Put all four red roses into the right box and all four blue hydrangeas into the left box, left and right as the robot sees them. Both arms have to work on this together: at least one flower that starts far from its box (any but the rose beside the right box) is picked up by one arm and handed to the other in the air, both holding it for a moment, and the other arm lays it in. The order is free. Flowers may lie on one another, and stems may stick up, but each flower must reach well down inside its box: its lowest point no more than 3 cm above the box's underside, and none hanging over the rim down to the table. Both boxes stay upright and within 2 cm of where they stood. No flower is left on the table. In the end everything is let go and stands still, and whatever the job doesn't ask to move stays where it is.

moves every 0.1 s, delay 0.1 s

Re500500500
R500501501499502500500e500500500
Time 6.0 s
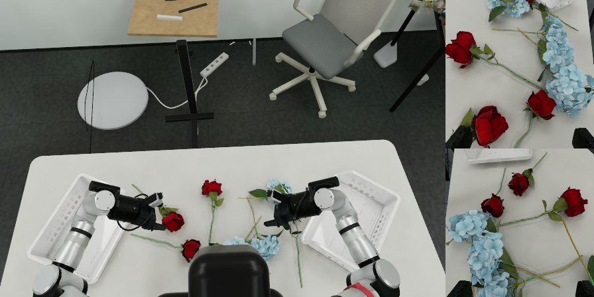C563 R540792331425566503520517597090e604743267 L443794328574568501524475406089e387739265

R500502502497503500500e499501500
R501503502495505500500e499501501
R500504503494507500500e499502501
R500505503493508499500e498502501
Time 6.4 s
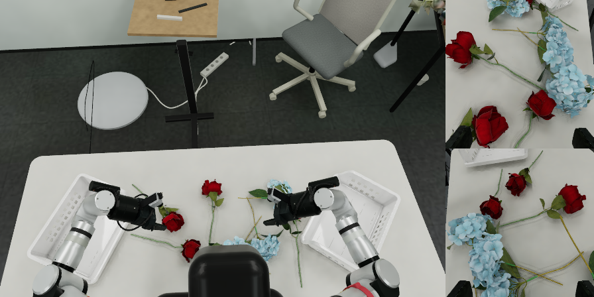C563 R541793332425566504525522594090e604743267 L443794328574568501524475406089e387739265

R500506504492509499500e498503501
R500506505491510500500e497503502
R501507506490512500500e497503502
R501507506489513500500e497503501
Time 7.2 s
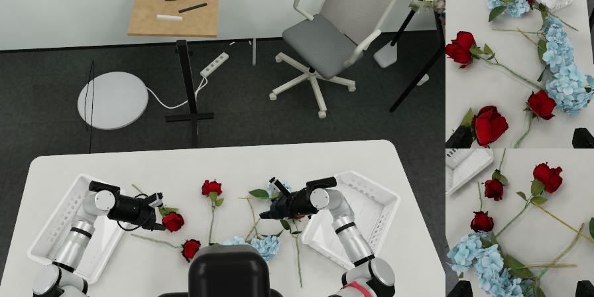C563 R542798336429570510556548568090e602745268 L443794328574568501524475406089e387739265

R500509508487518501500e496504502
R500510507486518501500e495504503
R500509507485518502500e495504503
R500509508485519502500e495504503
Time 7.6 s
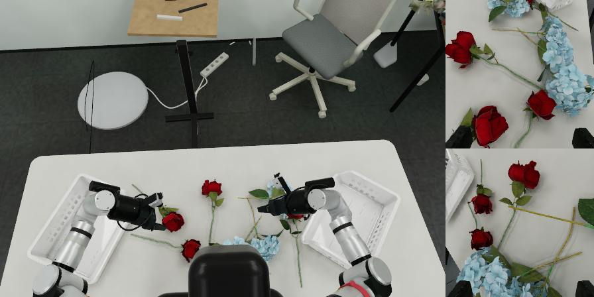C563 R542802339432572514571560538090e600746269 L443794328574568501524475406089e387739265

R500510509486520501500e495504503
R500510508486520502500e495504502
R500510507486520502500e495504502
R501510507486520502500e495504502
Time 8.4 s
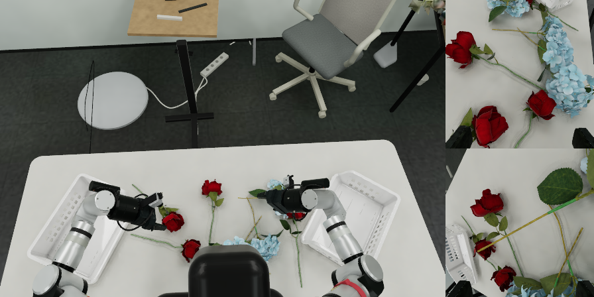C563 R543810346439576521568564464090e596750271 L443794328574568501524475406089e387739265

R500509507488520503500e495504503
R500509507489519504500e495504503
R500508506489518504500e495503503
R500508506489518503500e495503503
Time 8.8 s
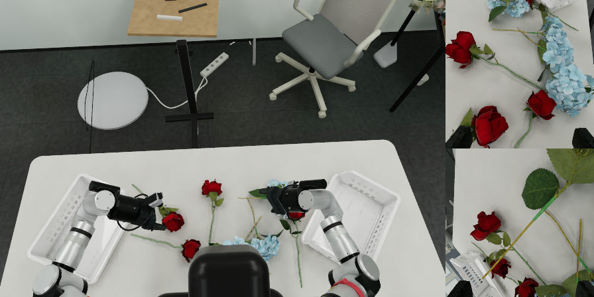C563 R543813348442578524550557435090e594751272 L443794328574568501524475406089e387739265

R499507506490517503500e495503503
R499507505491516503500e495503503
R499507505491515503500e495503502
R499506505492514503500e495503503
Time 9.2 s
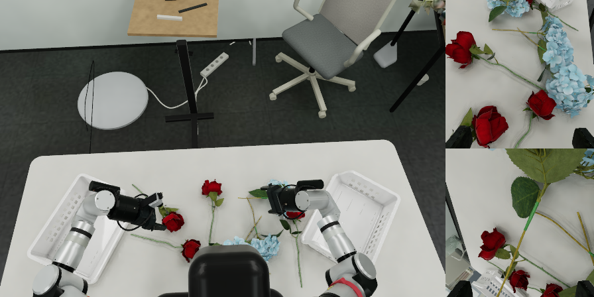C563 R543816351446580527529548417090e593752272 L443794328574568501524475406089e387739265

R499505504493513503500e496502502
R499505503494512503500e497502501
R499505503495510503500e497502502
R499505503495509502500e497502502
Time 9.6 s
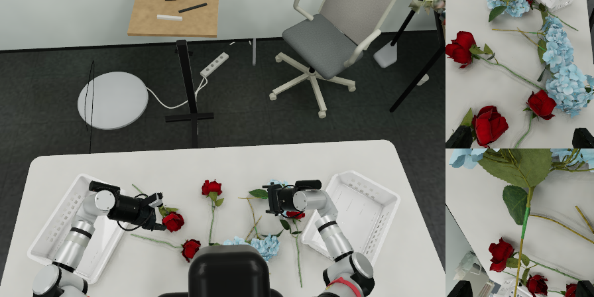C563 R543818352448580529508539408090e591753273 L443794328574568501524475406089e387739265

R500504503496508502500e497501502
R499502502497506502500e498501501
R499502501497504501500e498501501
Re499501501
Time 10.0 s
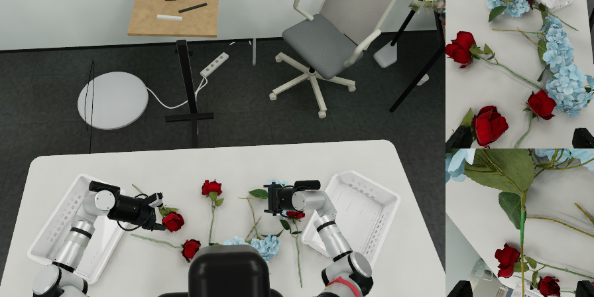C563 R543820353449581529499534406090e590753273 L443794328574568501524475406089e387739265

Re500500500
hold
hold
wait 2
R497505502500500500460
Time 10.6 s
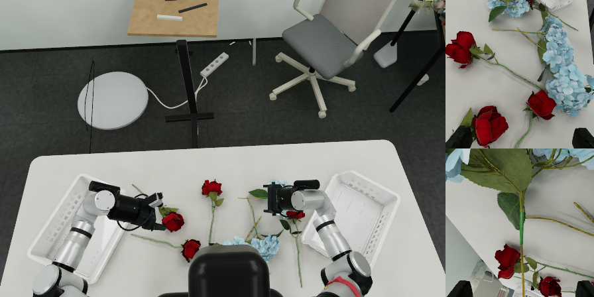C563 R543820353449581529499533406090e589754274 L443794328574568501524475406089e387739265

R494509504500500500460
R491511505500500500461
R493508504500500500480
R493509503500499500492
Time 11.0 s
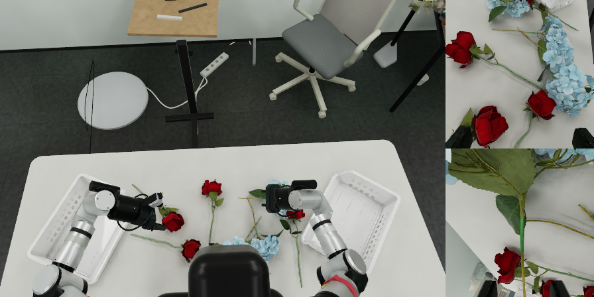C563 R541823355449581529498533406041e587754275 L443794328574568501524475406089e387739265

R492510504
R490511505
R492508504
R493508504
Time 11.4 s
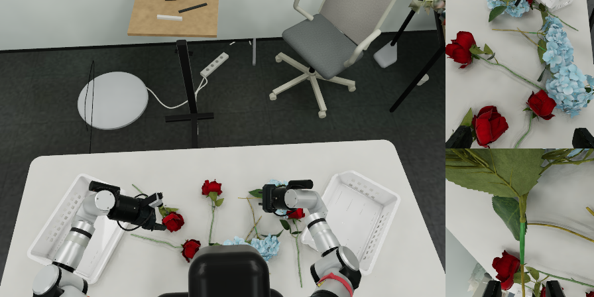C563 R539827356449581529499533406037e582756278 L443794328574568501524475406089e387739265

R493510505
R490511505
R491508504
R494505502
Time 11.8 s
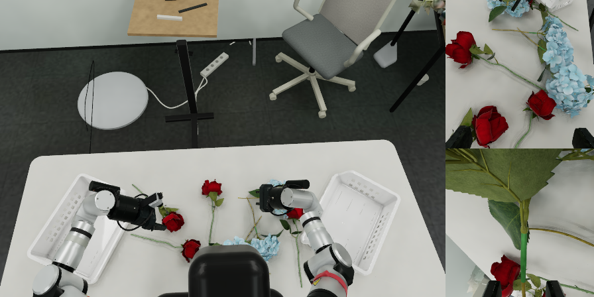C563 R536831358449581529499533406037e578756280 L443794328574568501524475406089e387739265

R496504502
R496503502
R496502502
R498501501501499501464
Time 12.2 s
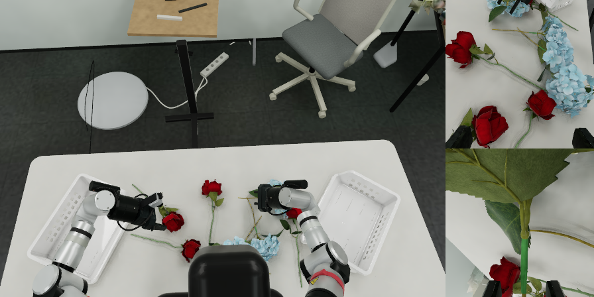C563 R535833359449581529499533406037e575756281 L443794328574568501524475406089e387739265

R499500500501499501464
R499500500500500500479
hold
hold
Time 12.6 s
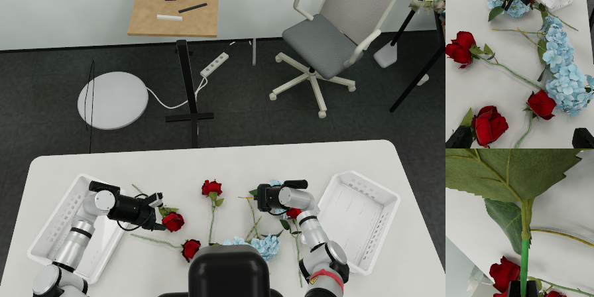C563 R535833359449581529499533406000e575756282 L443794328574568501524475406089e387739265

hold
hold
R499494500
R500488500
R503485500
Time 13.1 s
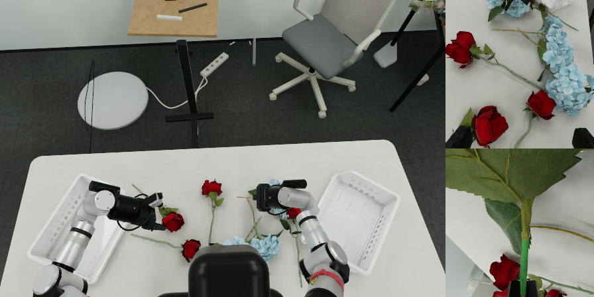C563 R533831359448581529499533406000e576756281 L443794328574568501524475406089e387739265

R504491499
R503491499
R502489499
R503486500
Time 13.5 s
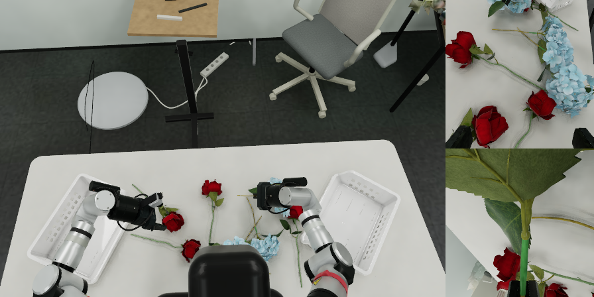C563 R534826359448581529499533406000e579755280 L443794328574568501524475406089e387739265

R503490500
R503490500
R502488499
R503486500
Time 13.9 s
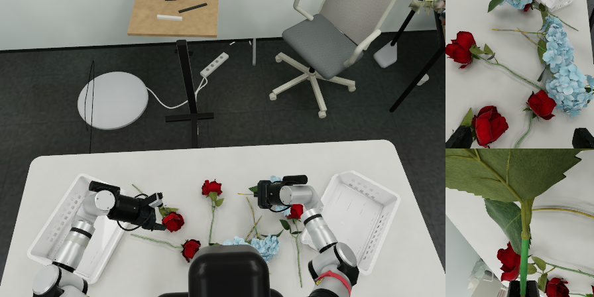C563 R534822359448581529499533406000e582754280 L443794328574568501524475406089e387739265

R503490500
R503496500
R503499500
R503500500
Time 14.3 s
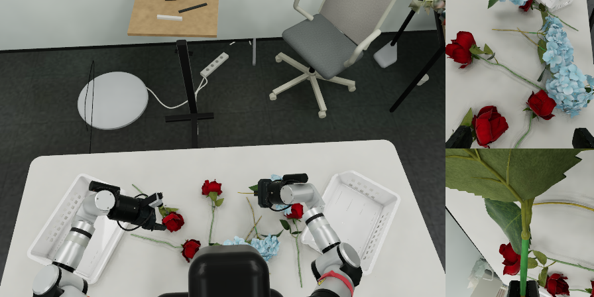C563 R534819359448581529500533406000e583753280 L443794328574568501524475406089e387739265

R502500501
R502500501
R502499500
hold
hold
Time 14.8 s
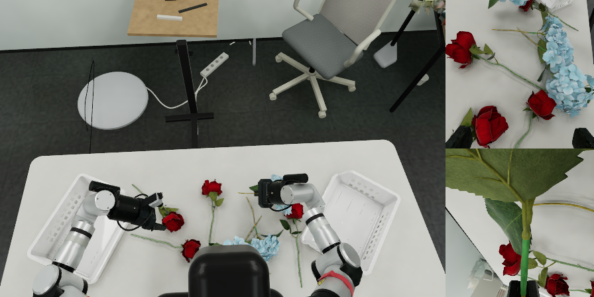C563 R534818359448581529500533406000e583753280 L443794328574568501524475406089e387739265

R503500501
R502500501
hold
hold
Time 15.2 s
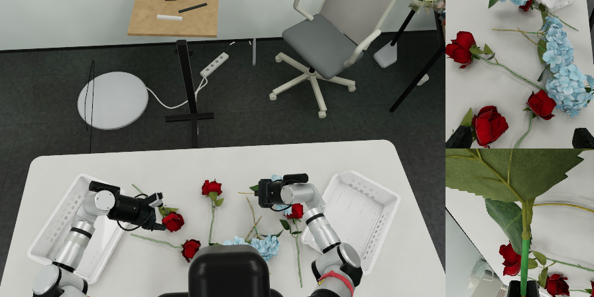C563 R534819359449581529499533406000e582754280 L443794328574568501524475406089e387739265

hold
R469497496504489498500e490503505
R399487482514466494500e468507515
R343472464523448493500e448509522
R394476473515466497500e464505514
R437482480510480499500e477502508
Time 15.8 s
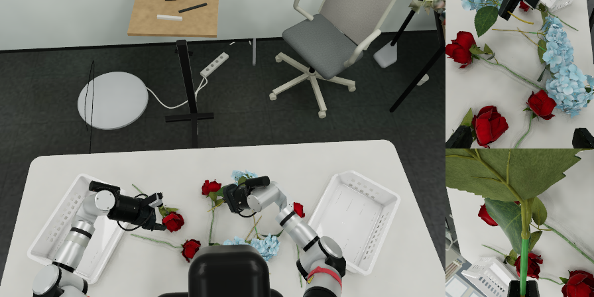C563 R496812349443580520543550425000e572755284 L443794328574568501524475406089e387739265

R474494490506490498500e490501503
R481494492502495501500
hold
hold
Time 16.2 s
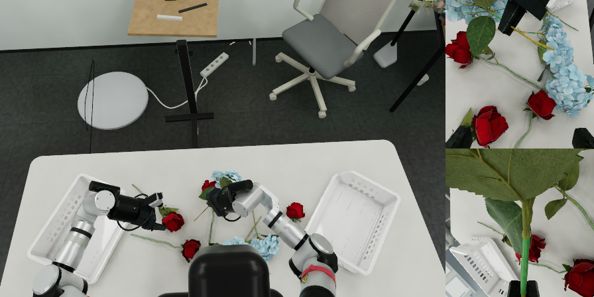C563 R485809345441579519552554434000e566756286 L443794328574568501524475406089e387739265

hold
L501500500e500500500
L503500501498498500500e502501502
L506500501495496500500e504502504
L509500502493495501500e506503506
L512500503491494501500e508504508
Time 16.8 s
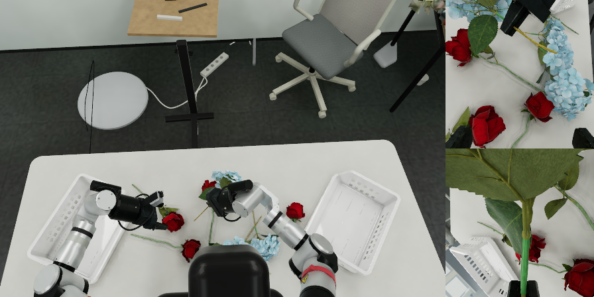C563 R485809345441579518552554434000e566756286 L444795329574568501529470409089e388740266

L515500503489493501500e510505509
L516500503487492501500e511505510
L518499503487491502500e511505511
L519499504486490503500e512505511
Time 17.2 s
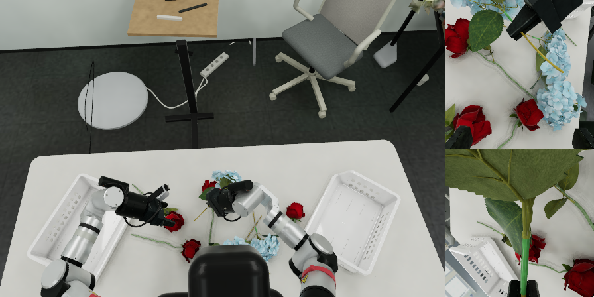C563 R485809345441579518552554434000e566756286 L451795330572569497542453422089e392742270

L520499503486490503500e513505511
L521498504486490503500e514504511
L521498503486489503500e514504512
L521498503486489503500e514503511
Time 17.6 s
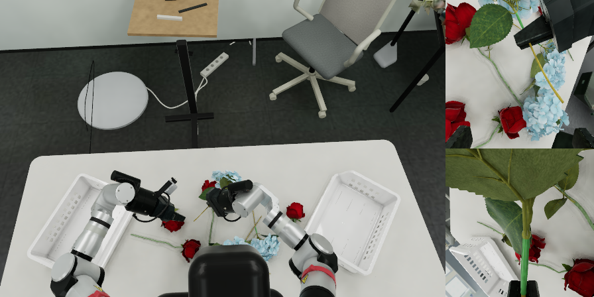C563 R485809345441579518552554434000e566756286 L459794332570571494556440443089e397744274

L520498502486490504500e515503511
L519497503488490504500e515502511
L518496503489491503500e513501509
L516497502490492503500e512501509
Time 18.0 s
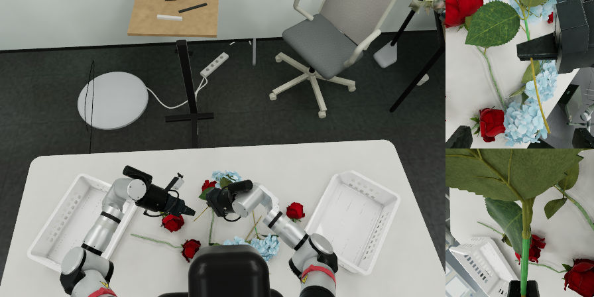C563 R485809345441579518552554434000e566756286 L465794333568572491565434463089e402745278

L514498502492493503500e511501507
L512498501494494503500e509501506
L509499501495496502500e507500505
L505499500497499501500e504499503
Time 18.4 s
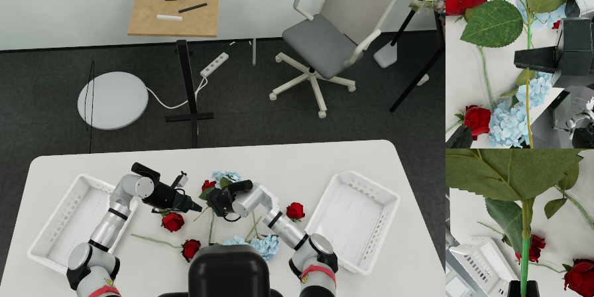C563 R485809345441579518552554434000e566756286 L471793334566574490571433478089e406745281

L502499500e502500501
hold
hold
hold
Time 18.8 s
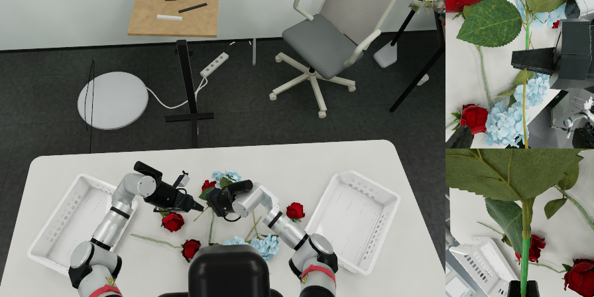C563 R485809345441579518552554434000e566756286 L471793334566574489571433479089e407745282

hold
L504504499500500500460
L508509498501500500460
L510511497501500500461
L509510496500500500480
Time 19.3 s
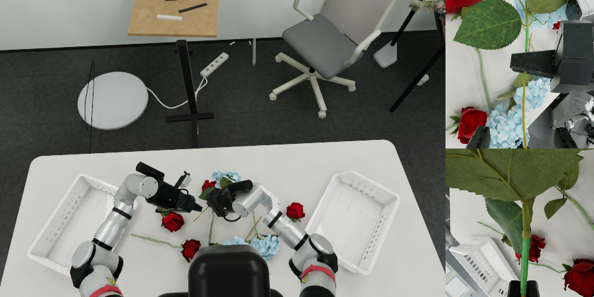C563 R485809345441579518552554434000e566756286 L473795334566574489572433479050e408746282

L508509497500500500492
L508508498
L507508498
L506507498
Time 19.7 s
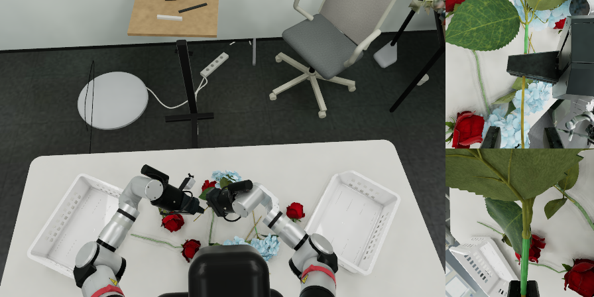C563 R485809345441579518552554434000e566756286 L476798333566574489572434478036e409748282

L505507498
L505507498
L504505499500501500500
L503505499
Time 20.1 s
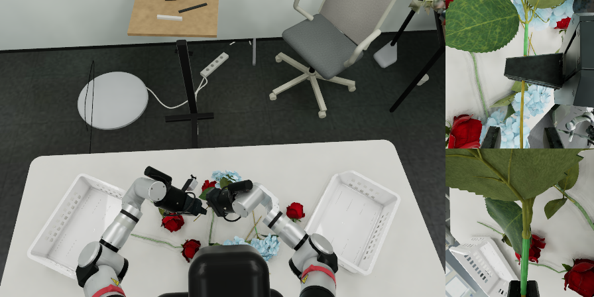C563 R485809345441579518552554434000e566756286 L478800333566574489572434478036e411749282

L503504499
L504504499
L504504499
L503503499
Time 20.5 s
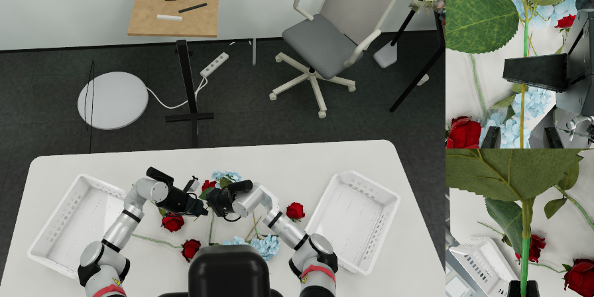C563 R485809345441579518552554434000e566756286 L480802333566574489571434478036e412749282

L503503499
L503504499
L503504499
L502504499
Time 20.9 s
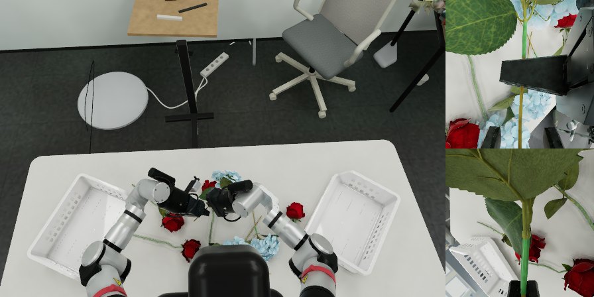C563 R485809345441579518552554434000e566756286 L481802332566574489571434478036e413750282

L502504499
L503504499
L503505499501500500500
L503504499
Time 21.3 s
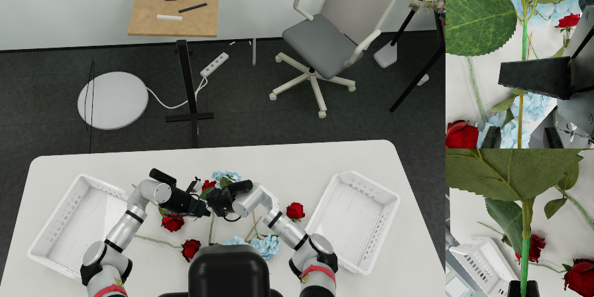C563 R485809345441579518552554434000e566756286 L482803332566575489571434478036e413750282

L502503498500501499464
L501501499500501499464
L500501499500500500479
hold
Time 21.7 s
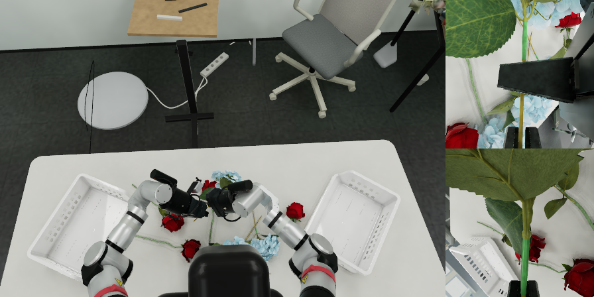C563 R485809345441579518552554434000e566756286 L482804332566574489571434477002e414751282

hold
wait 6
R500500501500500500536
R500500501500500500536
R500500500500500500525
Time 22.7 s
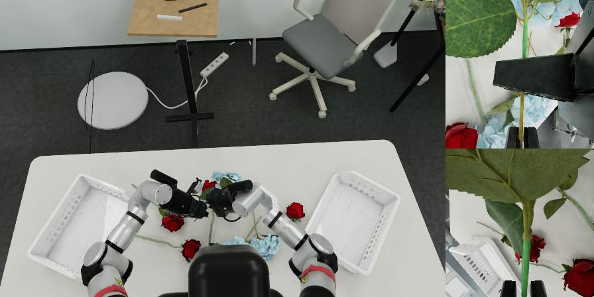C563 R485810345442579518553554434030e566756286 L483804332566574489571433477001e414751281

R500499500500500500506
hold
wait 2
R504495499
R507490498
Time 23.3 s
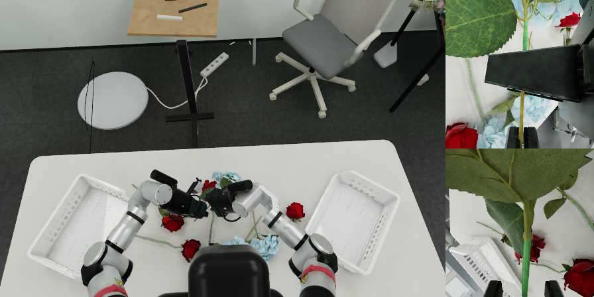C563 R485809344442579518553554434035e567756286 L483804332566574489571434477001e414751281

R510489498
R510490498
R510490498
R510489498
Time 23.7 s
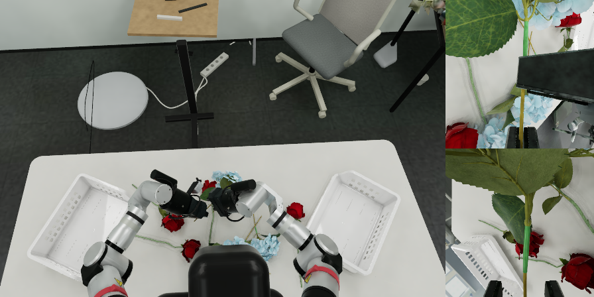C563 R488805343442579518553554434035e570755285 L483804332566574489571434477001e414751281

R510489498
R509490498
R506495499
R503499500
